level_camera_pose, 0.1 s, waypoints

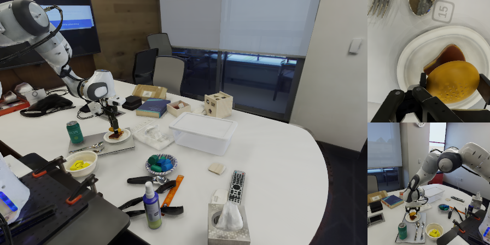R -416 590 1015, -2 100 0, -51 -1 86, 69. Camera 659, -1 48 88, 100 3 0
R396647504498600500449499586069

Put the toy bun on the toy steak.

R396652506499600500447499585050
